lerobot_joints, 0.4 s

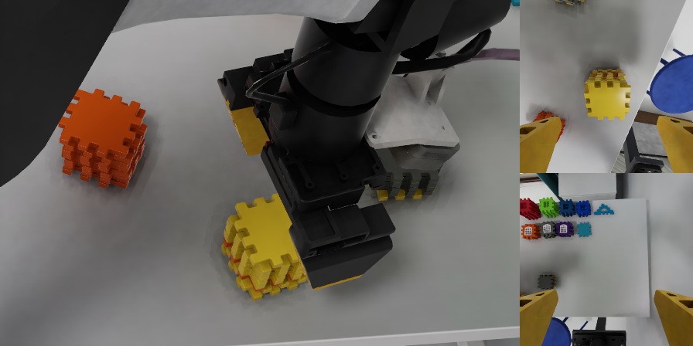R joints -12 77 98 -84 -6 -10, 276 -352 301, 46 1 -89, 0 -100 -2, 94. L joints -63 105 81 -66 0 13, 156 9 87, 1 -1 -100, -97 -24 -1, 93. Camera -247 215 721, 54 -24 -81, -15 -97 19
{"right_j1.pos": -12.2, "right_j2.pos": 77.4, "right_j3.pos": 98.3, "right_j4.pos": -84.3, "right_j5.pos": -6.0, "right_j6.pos": -10.4, "right_grip.pos": 100, "left_j1.pos": -62.7, "left_j2.pos": 105.0, "left_j3.pos": 81.4, "left_j4.pos": -66.1, "left_j5.pos": 0.1, "left_j6.pos": 13.5, "left_grip.pos": 99}

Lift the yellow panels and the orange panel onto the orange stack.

{"right_j1.pos": -12.2, "right_j2.pos": 77.4, "right_j3.pos": 98.3, "right_j4.pos": -84.3, "right_j5.pos": -6.0, "right_j6.pos": -10.4, "right_grip.pos": 100, "left_j1.pos": -62.3, "left_j2.pos": 106.3, "left_j3.pos": 78.3, "left_j4.pos": -61.8, "left_j5.pos": 0.5, "left_j6.pos": 13.9, "left_grip.pos": 100}
